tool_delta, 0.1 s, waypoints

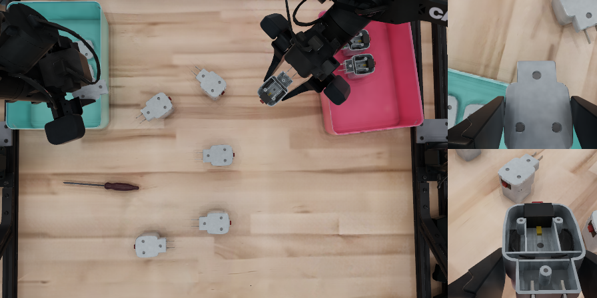R 110 575 135, -54 67 -51, -69 0 72, 42. L -234 578 129, 34 93 12, 27 3 -96, 41. Camera 700, 2 100 4, 100 -2 0

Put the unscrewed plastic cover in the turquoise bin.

R445431433467478538493 L438477527495496510493
